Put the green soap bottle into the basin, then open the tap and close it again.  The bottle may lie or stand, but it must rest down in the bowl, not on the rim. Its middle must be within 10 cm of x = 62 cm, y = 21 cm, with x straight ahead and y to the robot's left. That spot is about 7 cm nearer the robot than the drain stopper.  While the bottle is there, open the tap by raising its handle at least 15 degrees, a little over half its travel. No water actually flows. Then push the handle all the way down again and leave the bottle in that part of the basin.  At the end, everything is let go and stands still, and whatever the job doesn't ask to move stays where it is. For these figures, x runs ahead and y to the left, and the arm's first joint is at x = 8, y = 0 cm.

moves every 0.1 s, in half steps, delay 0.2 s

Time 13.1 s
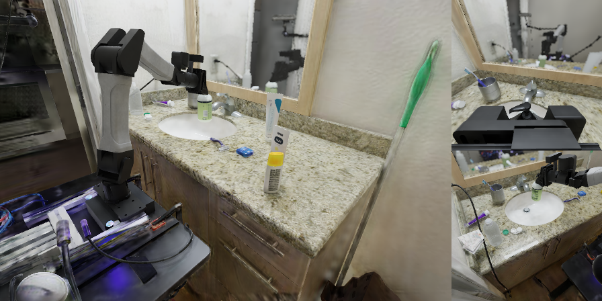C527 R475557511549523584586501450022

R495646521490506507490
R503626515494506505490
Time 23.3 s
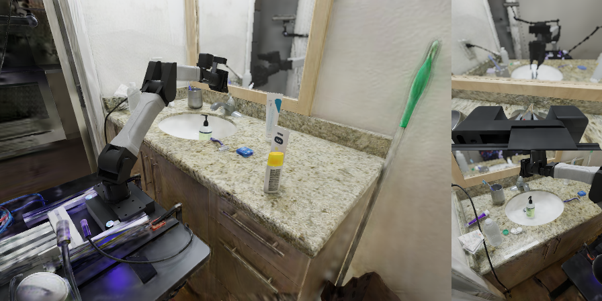C527 R499560541556527578580506441025

R493504493510496490490
R486506488519496482490
R482508481521496475490
R479510478523496471490
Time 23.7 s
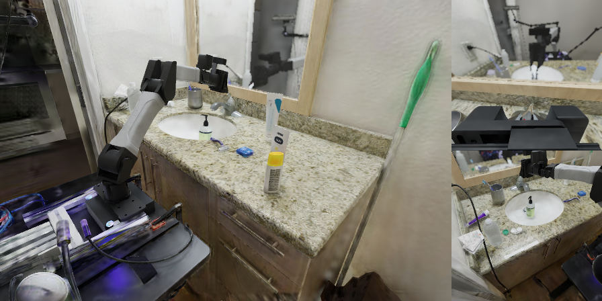C527 R498560541556521580581508441025

R479510478522498469490
R482510481517498476490
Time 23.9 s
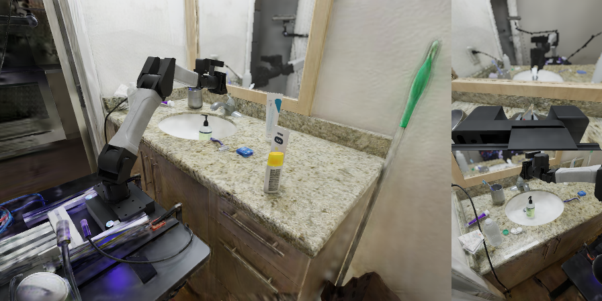C527 R497560540557512581581506442025

R484510482512498476490
R484512482510498476490
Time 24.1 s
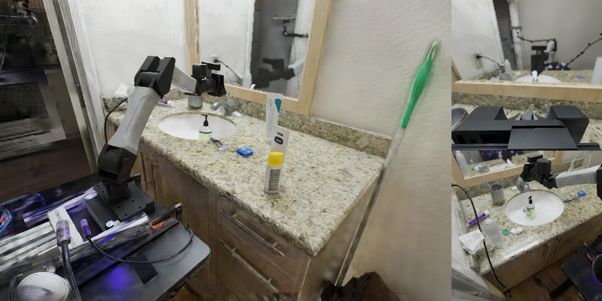C527 R496561539558503581581506442025

R482514481508498474490
R486512483505498479490
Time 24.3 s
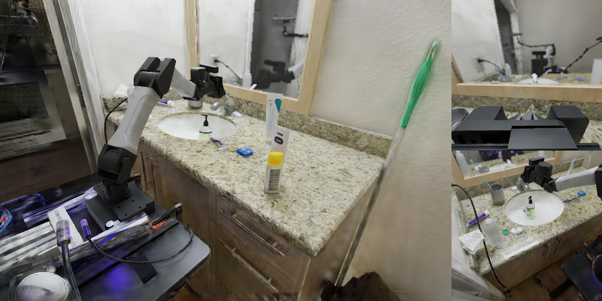C527 R495561538558497581581506442025

R486512483505498479490
R486514483509498479490
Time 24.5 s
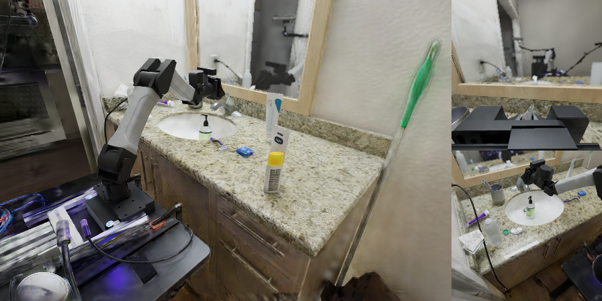C527 R494562537557492581582504443025

R487512485509500481490
R490508490508500487490
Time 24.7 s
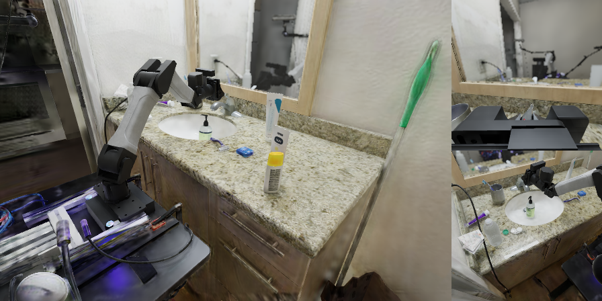C527 R494562536557489582582501443025

R493506490504500492490
R494506492501500492490
